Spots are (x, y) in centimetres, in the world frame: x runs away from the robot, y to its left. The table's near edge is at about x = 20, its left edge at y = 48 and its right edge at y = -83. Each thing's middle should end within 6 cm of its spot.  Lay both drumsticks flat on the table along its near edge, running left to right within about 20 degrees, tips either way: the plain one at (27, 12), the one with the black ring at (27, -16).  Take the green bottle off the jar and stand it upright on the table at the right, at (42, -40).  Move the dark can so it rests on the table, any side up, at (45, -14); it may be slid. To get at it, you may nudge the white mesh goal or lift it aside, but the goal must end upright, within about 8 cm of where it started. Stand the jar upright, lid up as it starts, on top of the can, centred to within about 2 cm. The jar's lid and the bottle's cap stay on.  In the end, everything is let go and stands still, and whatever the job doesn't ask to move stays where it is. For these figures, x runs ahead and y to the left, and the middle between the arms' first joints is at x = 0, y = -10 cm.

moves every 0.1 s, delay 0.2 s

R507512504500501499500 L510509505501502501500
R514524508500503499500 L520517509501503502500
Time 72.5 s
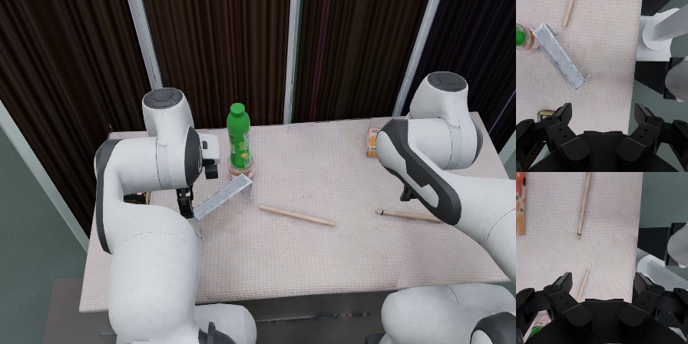C555 R585734407499600500508500400085e596649290 L460733394502600499513499401085e473649277

R521536511500504499500 L530526514501504502500
R526545512499505499500 L537533515500505501500
R528549513498505498500 L540537516499505500500
R528549513498504499500 L540538516499504499500
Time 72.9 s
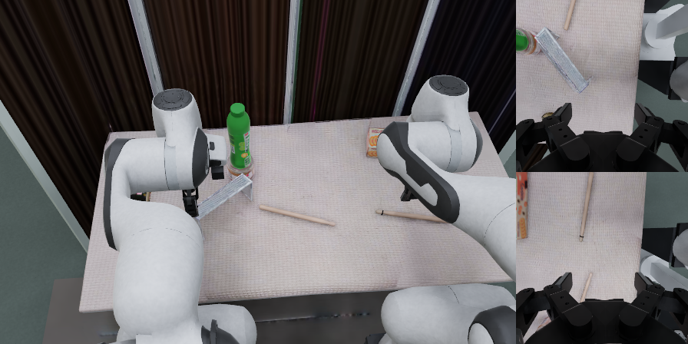C555 R588739410499600501505502400085e595647293 L465736397499600501509501400085e473648280

R528548513498504499500 L539537516499504499500
R528548513498503499500 L539536516499504499500
R528548513498503499500 L539536515499504499500
R528548513498503499500 L539536515499503499500
